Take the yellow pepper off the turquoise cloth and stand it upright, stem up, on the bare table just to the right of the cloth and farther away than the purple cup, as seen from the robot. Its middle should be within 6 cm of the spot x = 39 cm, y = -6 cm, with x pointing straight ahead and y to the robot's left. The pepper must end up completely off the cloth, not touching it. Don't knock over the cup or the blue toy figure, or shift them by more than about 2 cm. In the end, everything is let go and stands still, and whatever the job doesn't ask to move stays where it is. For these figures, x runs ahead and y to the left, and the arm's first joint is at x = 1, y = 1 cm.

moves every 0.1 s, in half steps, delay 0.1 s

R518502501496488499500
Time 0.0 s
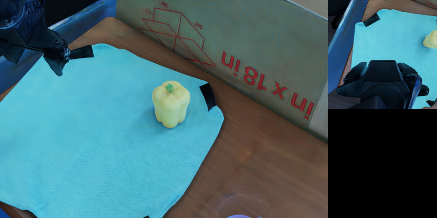C551 R461616365514596524407505536052

R541500503492476499500
R552500505490474502500
R560502503488476500500
R558500504490474500500
R557500502488476502500
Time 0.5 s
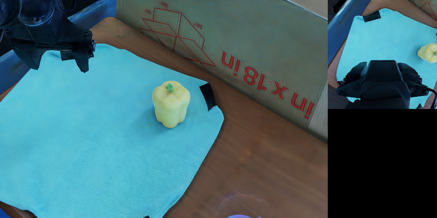C551 R468617366510597520401508509052

R555500502488476502500
R558500504490474500500
R557500502490474500500
R555502502488476502500
R555502502488474502500
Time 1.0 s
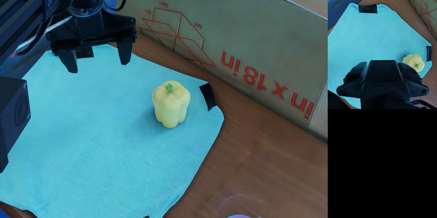C551 R479617367506599513402508480052

R555502502490474502500
R553504501490474502500
R553504501488474500500
R553508501488474500500
R549510501490474502500
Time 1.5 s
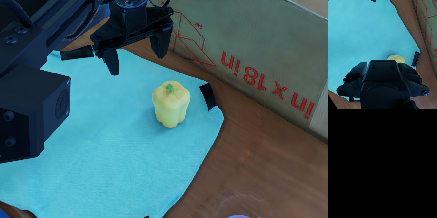C551 R490618368503600504412505453052

R536508497494486501500
R530508497494484499500
R526508497490476500500
R520508498492484501500
R515512495
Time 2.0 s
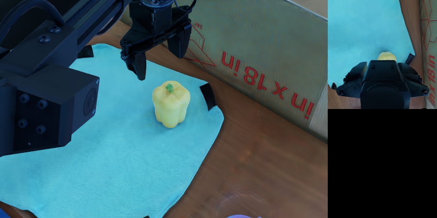C551 R496620369502600499423501436052

R509514494
R509512494
R511512496
R509514492
R509516494
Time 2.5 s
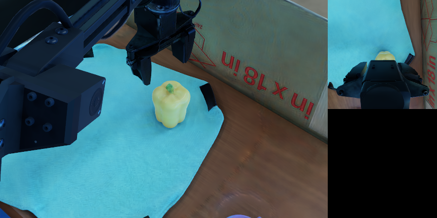C551 R497622369502600498424500435052

R509508496
R508502497
R508502497
R508500499
R506500499
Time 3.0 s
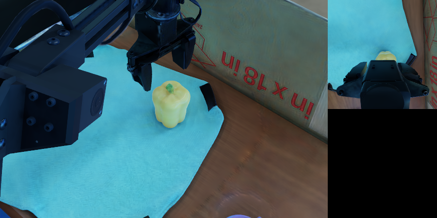C551 R497624368502600498424500435052

R508500499
R506500499
R504498499
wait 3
R508504499
R516510497
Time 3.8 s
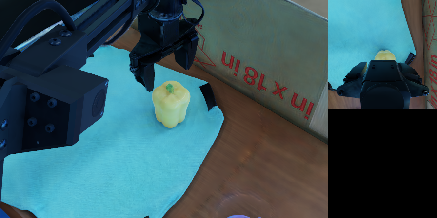C551 R498624368502600498424500435052

R516516497
R510518498500502498500
R504526499
R500532498
R498534498
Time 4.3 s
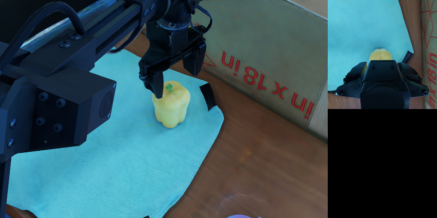C551 R500628368503600499424502435052

R498534498
R498530498
R498526498
R498522498
R498516498
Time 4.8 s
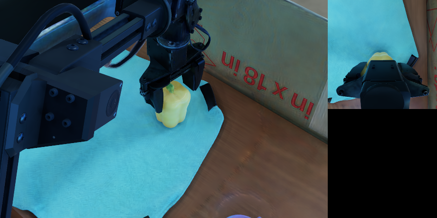C551 R500635368503600499424502435052

R497510496498500500478
R500504498500500500478
R498502498500502500487
R498502498500502500488
R498502498498500500488
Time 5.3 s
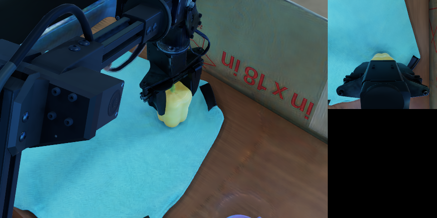C551 R500636368503600499424502435043

R498502498498500502489
R500482502502502500490
R501462504
R508440497
R510428488
R511442496
R510470500
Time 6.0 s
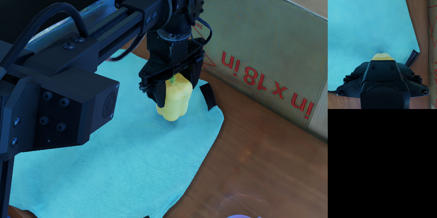C551 R500630366502600496424499436043

R504490499
R502492500
R500492500
R502494498
R502496500
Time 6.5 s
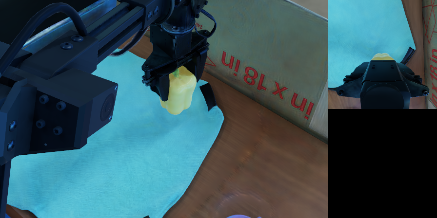C551 R501627366503600497423501436043

R502496500
R500496500
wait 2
R521498480500506500490
R543500460500514500490
R560500448502522500490
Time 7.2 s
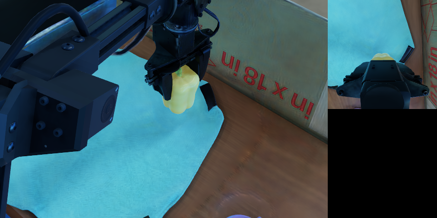C551 R503626365503600498422501437043

R546502461500518500490
R544502463502516500490
R549502457502518500490
R556502451502520500490
R546502463502516500490
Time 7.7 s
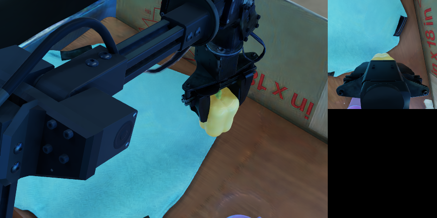C551 R515625355503600497414501449043

R544508463500516500490
R549512457500518502490
R554516452500520502490
R542514462500516502490
R533526470500516500490
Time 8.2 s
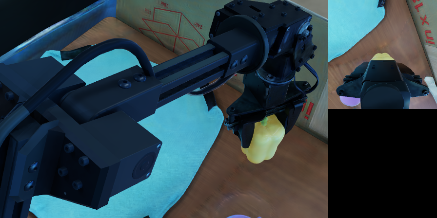C551 R527625344503600497408501461043

R528536477500514500490
R520540478500514502490
R518534478500514502490
R517530481498512502490
R514524487500510502490
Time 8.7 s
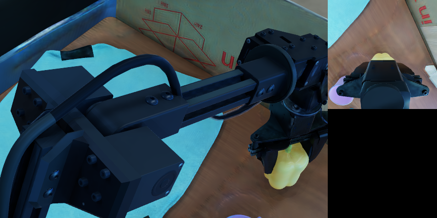C551 R533631339503600497405502468043

R507520493500508502490
R504520497
R502520498
R498524500
R498526500
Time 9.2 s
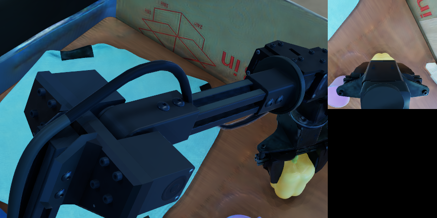C551 R535634338503600497405502470043

R498524500
R498518500
R498514500
R498510500
R498510498
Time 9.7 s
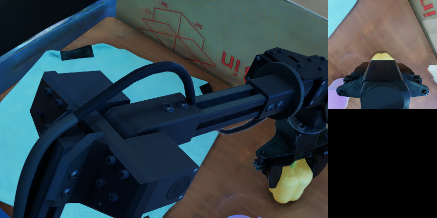C551 R535636338503600497404501470043

R500508500
R498510500
R498508500
R498504500
hold
R498504500
hold
R500502500500500500514
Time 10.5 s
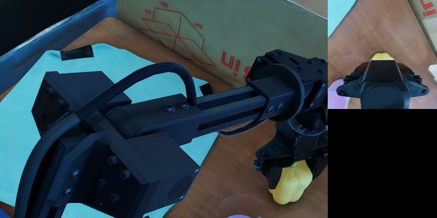C551 R535636338502600497404501472043

R500502500500500500510
R498502500500498500507
hold
R502496502
hold
R502474502
R505454503502500498500
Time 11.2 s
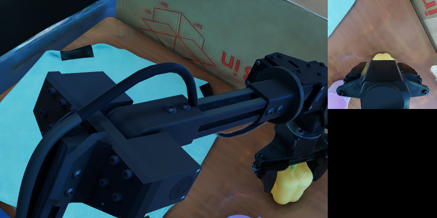C551 R535638338502600497404501472051

R502438502
R502424502
R502408502
R502396502
R502432502
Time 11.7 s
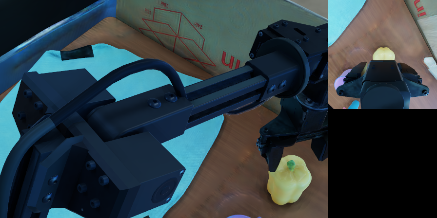C551 R534624337500600495404499472051

R502470502
R500490500
R500494500
R500496500
R500494498
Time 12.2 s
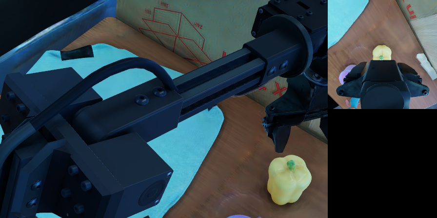C551 R535617338502600497404502472051

hold
hold
hold
hold
hold
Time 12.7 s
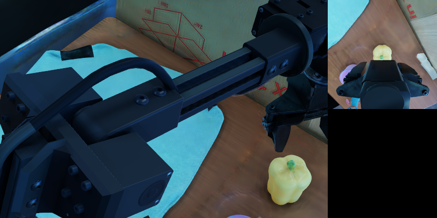C551 R535617338502600497404501472051

hold
hold
hold
hold
hold
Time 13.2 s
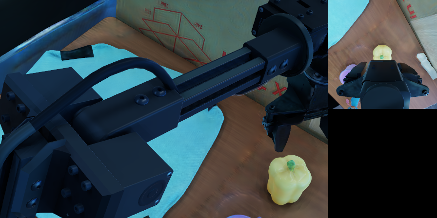C551 R535617338502600497404501472051

hold
hold
hold
hold
hold
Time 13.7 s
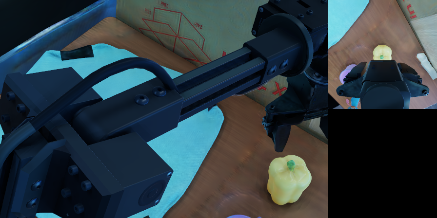C551 R535617338502600497404501472051

done
